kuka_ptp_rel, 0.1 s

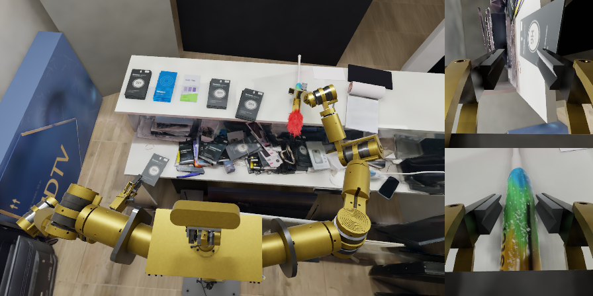R joints -22 54 52 -63 29 75 32, 804 -413 349, 70 -10 -70, -14 -99 0, 46. L joints 84 40 22 -69 81 89 -72, 342 435 55, 90 -36 -25, -24 7 -97, 43. Camera -142 -37 1464, 45 1 -89, 7 -100 2

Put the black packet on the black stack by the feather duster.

R: PTP_REL {A1 -0.06, A2 -0.14, A3 0.00, A4 -0.31, A5 0.22, A6 0.11, A7 -0.08}
R: GRIP(29.7)
L: PTP_REL {A1 0.61, A2 0.74, A3 0.61, A4 2.70, A5 0.57, A6 1.41, A7 -1.52}
L: GRIP(37.7)
